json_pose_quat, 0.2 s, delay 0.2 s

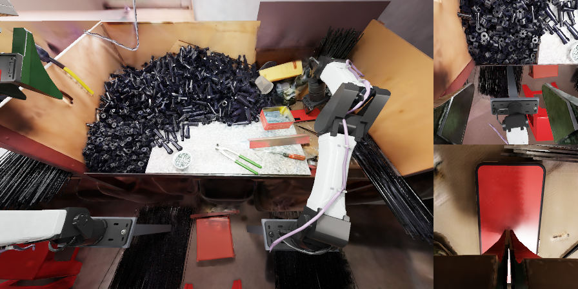R 519 -518 4, 7 -54 -84, -99 -15 2, 1. L 272 348 309, 46 -3 -89, -2 -100 2, 87. Camera 20 -63 505, 52 1 -86, 1 -100 -1
{"right": {"position": [0.519, -0.518, 0.004], "rotation": [0.189, 0.730, -0.623, 0.209], "gripper": 0.001}, "left": {"position": [0.272, 0.348, 0.309], "rotation": [0.013, 0.971, -0.005, 0.239], "gripper": 0.087}}

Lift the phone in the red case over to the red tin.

{"right": {"position": [0.520, -0.518, 0.012], "rotation": [0.187, 0.729, -0.624, 0.212], "gripper": 0.041}}
